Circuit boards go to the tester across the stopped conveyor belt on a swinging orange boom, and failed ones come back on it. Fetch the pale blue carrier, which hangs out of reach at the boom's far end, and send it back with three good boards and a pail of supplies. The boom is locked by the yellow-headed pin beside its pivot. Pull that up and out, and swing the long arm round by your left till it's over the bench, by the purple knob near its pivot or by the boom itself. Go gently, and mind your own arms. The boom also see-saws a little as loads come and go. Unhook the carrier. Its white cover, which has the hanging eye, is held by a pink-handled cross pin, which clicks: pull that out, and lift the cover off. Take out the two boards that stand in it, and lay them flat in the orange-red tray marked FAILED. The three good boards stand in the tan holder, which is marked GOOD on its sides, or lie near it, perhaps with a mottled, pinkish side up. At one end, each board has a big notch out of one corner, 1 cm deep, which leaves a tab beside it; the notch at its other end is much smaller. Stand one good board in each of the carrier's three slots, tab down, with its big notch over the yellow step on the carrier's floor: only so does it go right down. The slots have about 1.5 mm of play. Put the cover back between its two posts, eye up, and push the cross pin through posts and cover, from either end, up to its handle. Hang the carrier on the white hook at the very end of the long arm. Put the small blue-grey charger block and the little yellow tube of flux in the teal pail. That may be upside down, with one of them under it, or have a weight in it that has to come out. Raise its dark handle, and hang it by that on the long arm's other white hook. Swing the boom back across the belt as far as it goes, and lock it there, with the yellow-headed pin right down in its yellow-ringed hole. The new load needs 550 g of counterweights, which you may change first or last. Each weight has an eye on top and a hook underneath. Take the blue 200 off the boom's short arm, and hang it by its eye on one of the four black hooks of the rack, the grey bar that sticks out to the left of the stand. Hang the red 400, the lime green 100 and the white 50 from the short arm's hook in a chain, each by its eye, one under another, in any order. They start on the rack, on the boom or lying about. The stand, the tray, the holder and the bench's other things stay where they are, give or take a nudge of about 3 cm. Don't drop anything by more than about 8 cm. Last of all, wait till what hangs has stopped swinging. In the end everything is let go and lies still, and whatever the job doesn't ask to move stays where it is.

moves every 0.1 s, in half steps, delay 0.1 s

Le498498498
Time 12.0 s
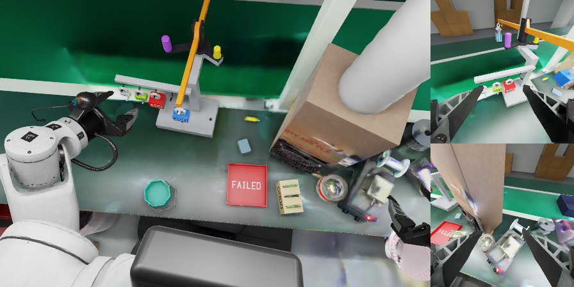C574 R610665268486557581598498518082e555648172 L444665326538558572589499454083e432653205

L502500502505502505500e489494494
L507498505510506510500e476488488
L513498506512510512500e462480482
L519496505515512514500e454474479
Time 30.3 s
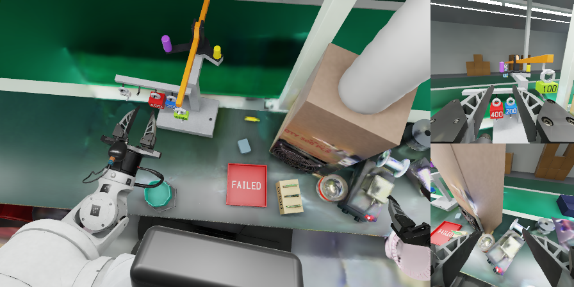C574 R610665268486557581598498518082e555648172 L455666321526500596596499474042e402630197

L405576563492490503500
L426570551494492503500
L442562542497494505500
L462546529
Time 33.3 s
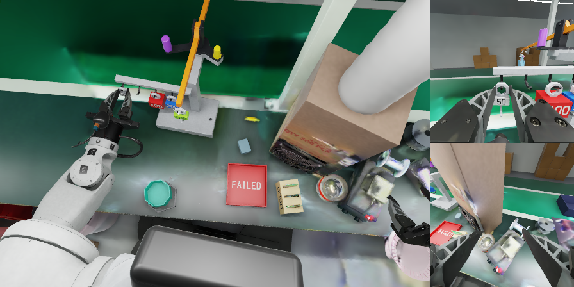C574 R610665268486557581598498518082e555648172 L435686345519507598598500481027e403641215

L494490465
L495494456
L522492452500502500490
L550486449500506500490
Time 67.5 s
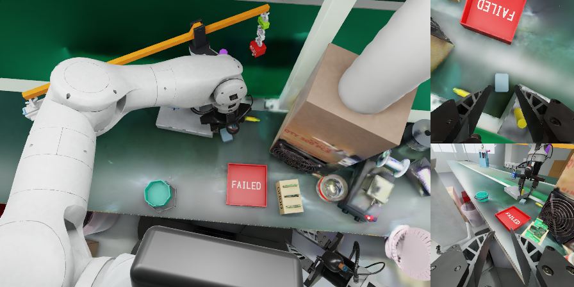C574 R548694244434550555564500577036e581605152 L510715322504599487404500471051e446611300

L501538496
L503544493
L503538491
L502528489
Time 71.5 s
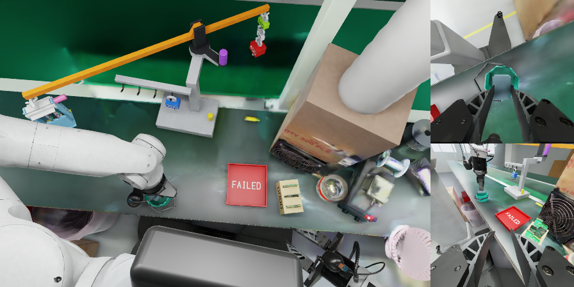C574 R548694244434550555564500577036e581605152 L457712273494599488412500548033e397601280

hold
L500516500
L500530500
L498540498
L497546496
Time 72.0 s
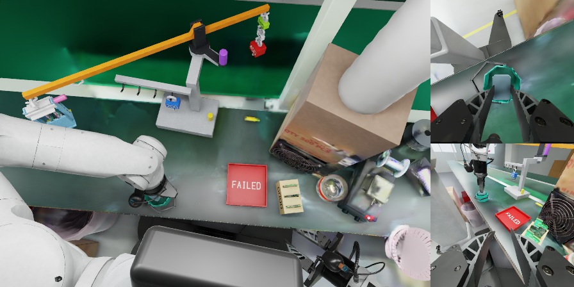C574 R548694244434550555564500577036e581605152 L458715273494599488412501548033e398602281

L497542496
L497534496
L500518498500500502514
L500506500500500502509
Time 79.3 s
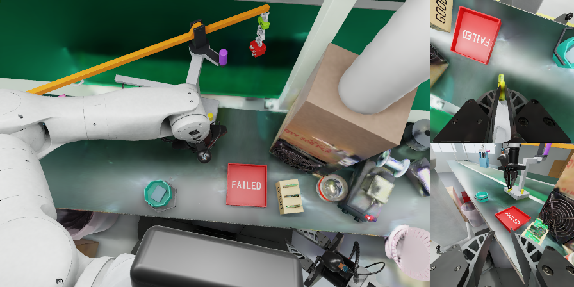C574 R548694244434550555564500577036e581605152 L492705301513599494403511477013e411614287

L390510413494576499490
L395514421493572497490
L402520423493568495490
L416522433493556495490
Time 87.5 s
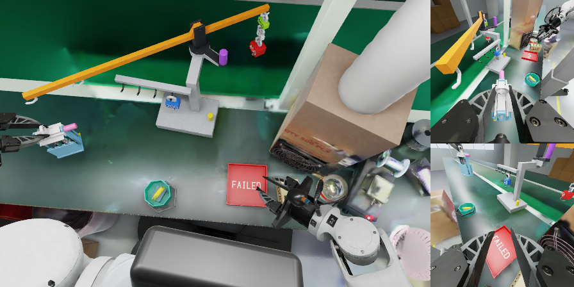C574 R530689277435553554563499577037e586627167 L405662303575562525531501405027e379573230

L634542451498526498490
L637540458500526498490
L643538468499526496490
L646536473501526496490
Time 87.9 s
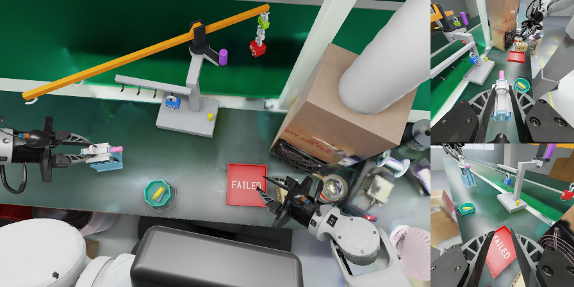C574 R530689277435553554563499577037e586627167 L431671293578562511513500401027e379573234

L647536479501528496490
L647536483501528496490
L646534499501526496490
L645532508501526494490
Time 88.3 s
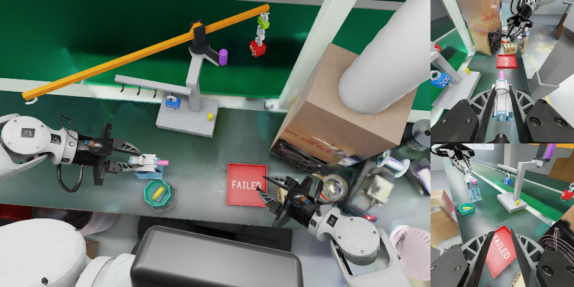C574 R530689277435553554563499577037e586627167 L459681289578562496494500400027e379584244

L626528515503522493490
L607528518501518496490
L563536514502510498490
L532544509e519556515
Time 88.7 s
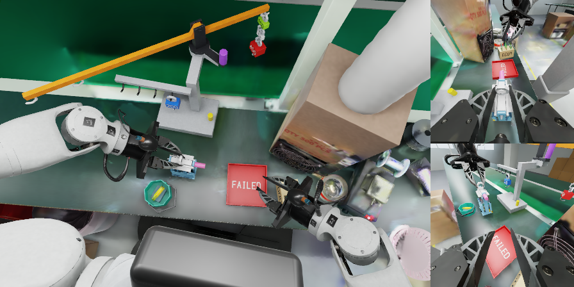C574 R530689277435553554563499577037e586627167 L482688291578561485480501402027e383601257

L509540503e510540500
L505528495
L502514498
L500504502
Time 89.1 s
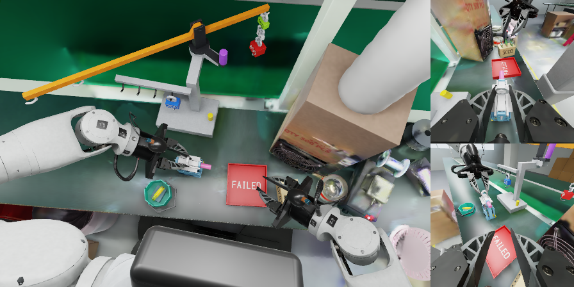C574 R530689277435553554563499577037e586627167 L484695292578560484479501402027e386608259

hold
hold
hold
R483504507497494496494
R468506514495486493494
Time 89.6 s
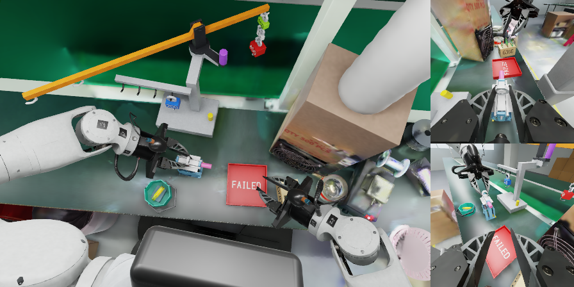C574 R530689277435554553563500578036e587628169 L484695292578560485480502402027e386608259

R439506525494474487500
R421508534493466481500
R407506540492460479500
R406508544492458479500
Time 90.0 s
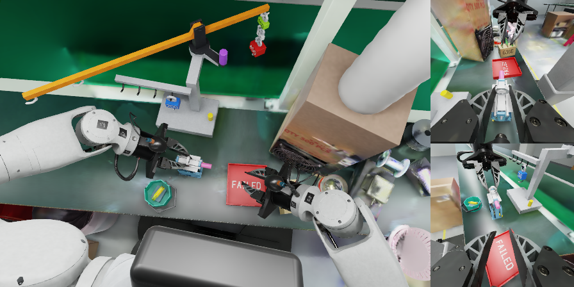C574 R518693281433565536547499588031e590637184 L484695292578560485480502402027e386608259

R416504541495464483500
R431502536495470485500
R451502523496480489500
R467500518499486492500
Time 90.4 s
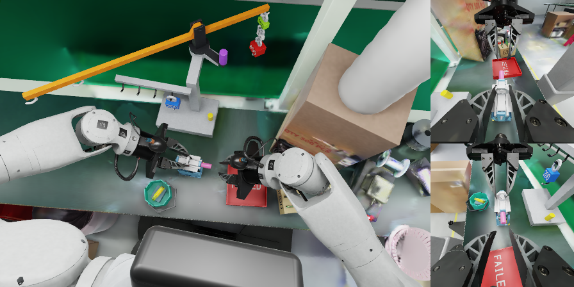C574 R503694287436575517526500597031e588647208 L484695292578560485480502402027e386608259

R483502507500492498500
R495500505
hold
hold
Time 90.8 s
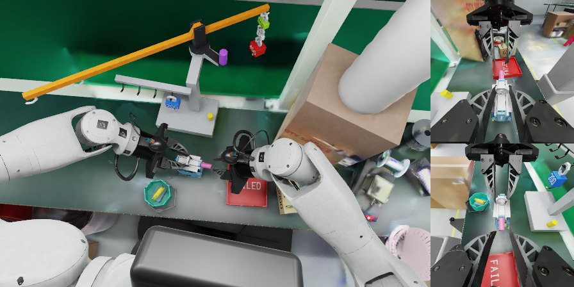C574 R499695289437576513520499598031e586648215 L484695292578560485480502402027e386608259

hold
R484514503498502500500
R468528503498506500500
R464534502
R469534499
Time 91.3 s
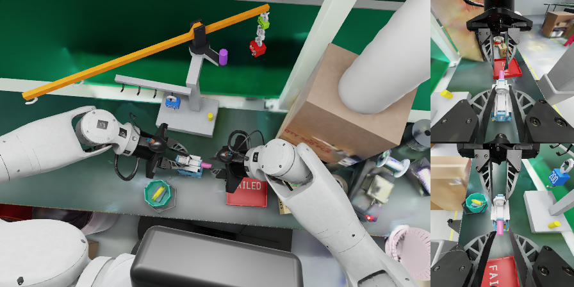C574 R496698291437576515522500597031e583650216 L484695292578560485480502402027e386608259

R484520499500500500470
R493506497500498500470
R498500498500498500484
R498500498500500500489
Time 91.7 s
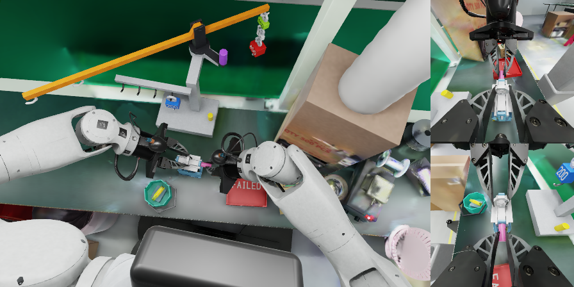C574 R493701291437576515522500597013e580651216 L484695292578560485480502402027e386608259

R498500498500500500489
R498500500500500500489
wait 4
R510500496
R517500495
R533500492
R543500493
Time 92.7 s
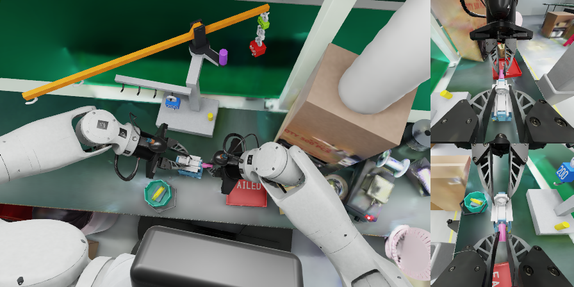C574 R495701290437576514522500597013e582651215 L484695292578560484479501402027e386609259

R553500491
R559500488
R563500487
R561502488
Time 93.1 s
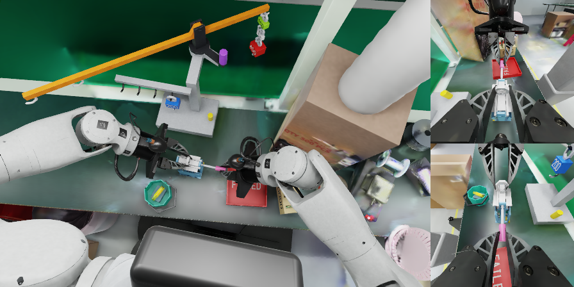C574 R505701287437576514522500598013e587647210 L484695292578560485480502402027e386609259

R543512503500506498490
R527522516500514498490
R484548551500530500490
R449568580500542500490
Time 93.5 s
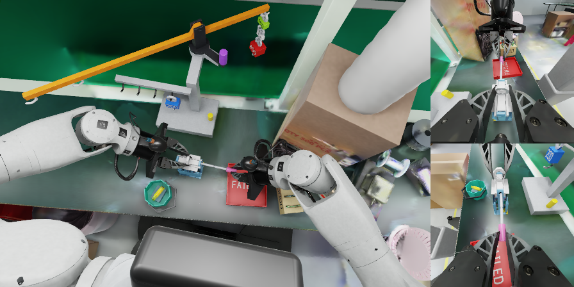C574 R511705289439577519529500596014e588646207 L484695293578560485480502402027e386608259

R430564577500540502486 L501500496
R433552568500532502484 L505500491
R454546542500520502483 L508498486
R478544524502510502483 L508498486
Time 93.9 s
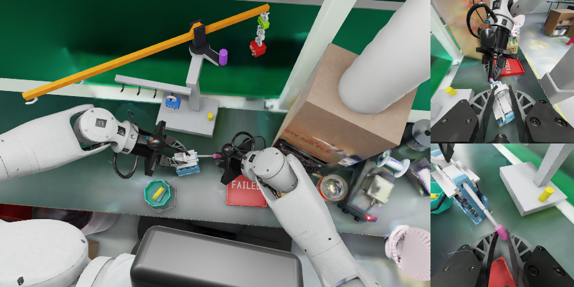C574 R501718302446578532552500586019e572656210 L483695294578561487481502402027e386608259

R498538511502504500488 L507498493500502498477
R502530502500500500488 L502498502500500498477
R502514500500500500515 L500498502500500498477
R504508499498500500515
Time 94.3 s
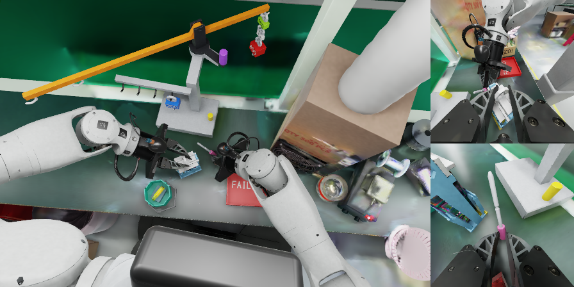C574 R498724305446576536555499584014e567657211 L484695292578560484479501402025e386609259

R504506497498500500511
hold
hold
hold
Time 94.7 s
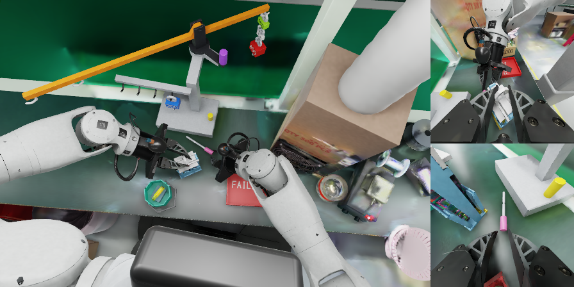C574 R498725305446576535555500584027e566657211 L484695292579560484479501402025e386609259

hold
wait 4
R508482497 L500500500500500500540
R513462492 L500500500500500500540
R532434474503502504500 L498500502500488502533
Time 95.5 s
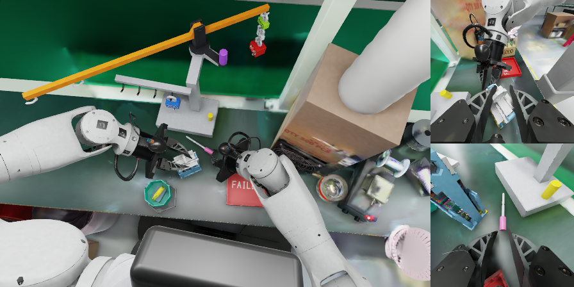C574 R499723305446576535555500584027e568657209 L484695292579560484479501402041e385608259

R548414459505504507500 L497500505500476502513
R569416440510506512500 L490500502498468502500
R578422424515508518500 L488500500496462503500
R585432418513510518500 L487500498496460503500
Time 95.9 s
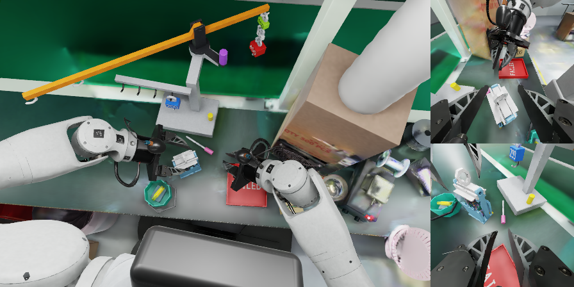C574 R510706296441569542557499582027e578650195 L484694294580560500499502400063e383605256

R584434419513510518500 L487500496498460502500
R574446433511508514500 L487502496498462502500
R561460441506506511500 L487502494496462503500
R542472458505504507500 L491502493496470501500
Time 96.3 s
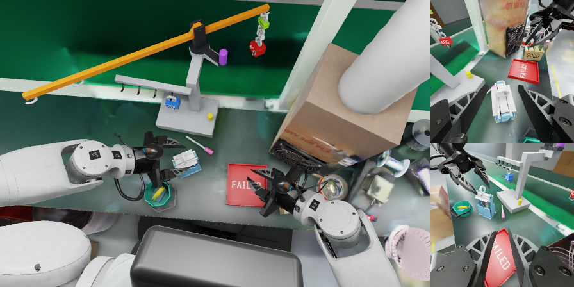C574 R525692282435556552562499578027e585635174 L482694296576561524529502404063e381600252

R529484471503502506500 L493502493498478500500
R513492484 L495500497498490502500
R505502493 L499500494
hold
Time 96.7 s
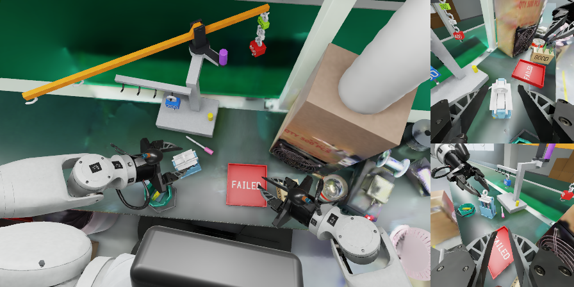C574 R530689277434553554563500577027e586628167 L481694295572562532541500409063e381599251

hold
hold
L500516502
L500532502
L502556500
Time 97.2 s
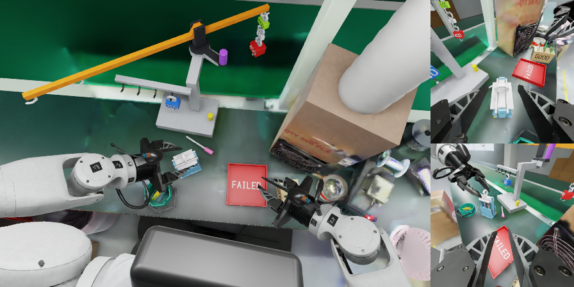C574 R530689277434553554563500577027e586628167 L480696295572562532541500409063e381601251

L502574500
L502572498
L503562495
L503546495
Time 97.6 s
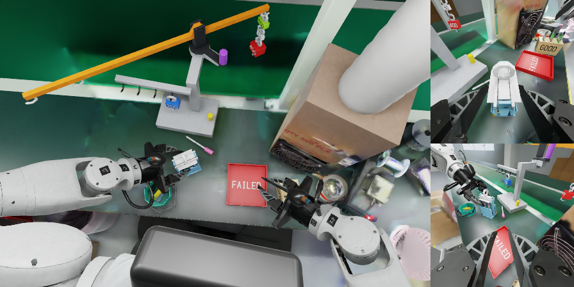C574 R530689277434553554563500577027e586628167 L480707296571562532541501409063e383609253

L503534495
L503518495500500498460
L503506495500500498460
L501502496500500500460
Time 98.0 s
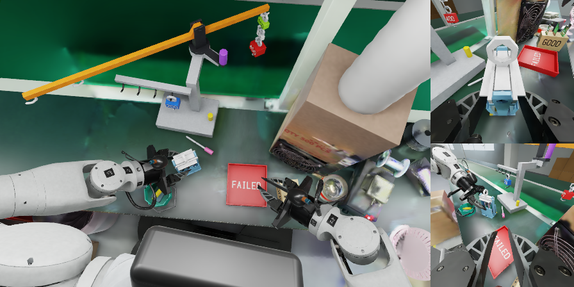C574 R530689277434553554563500577027e586628167 L480714296572561532541500409049e385614254

L502502498500500500460
L502502498500500500460
L502502498500500500460
hold
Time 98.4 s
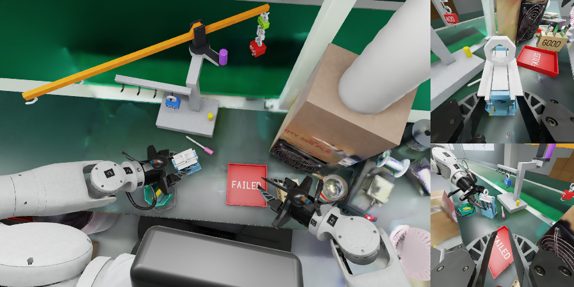C574 R530689277434553554563500577027e586628167 L481714296572561533541500409047e385614254

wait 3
L501492496498508500490
L503484493498514500490
L504486497502522500490
L510490498504530499490
L509494503504530499490
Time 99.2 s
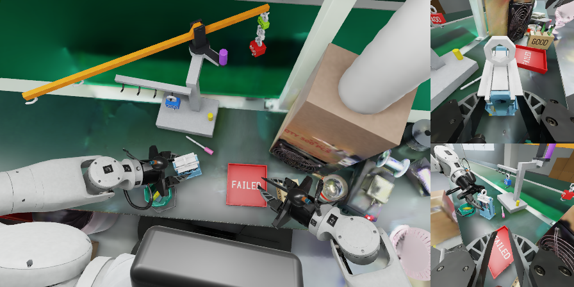C574 R530689277434553554563500577027e586628167 L481713292575562521528499404047e385613254

L513492502502530500490
L513492502502532500490
L515492504504532497490
L515492504504530497490
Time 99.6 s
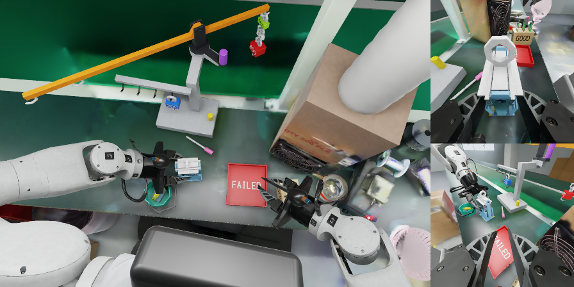C574 R530689277434553554563500577027e586628167 L483714290578562503505498400047e387614257

L514492502504530497490
L514492502504530497490
L513494502502528500490
L511502504502516500490
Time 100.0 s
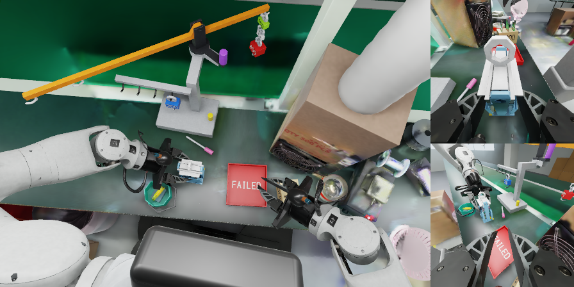C574 R530689277434553554563500577027e586628167 L485714288577562485482499402047e390617261

L508510509504506497490
L505506503502502498516
L501502504500500500516
L498502502500500500513
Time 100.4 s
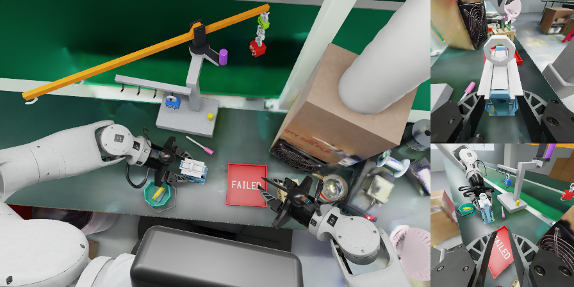C574 R530689277434553554563500577027e586628167 L486714288577561482477500403048e392619263

hold
hold
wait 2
L500482502
L498466502
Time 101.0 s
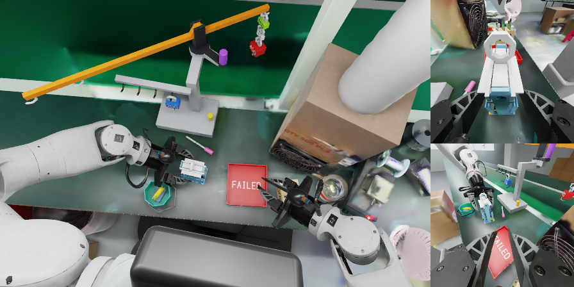C574 R530689277434553554563500577027e586628167 L486714288577561482477500403061e392619263

L493444507
L491428508
L491426508
L491434508e478466477
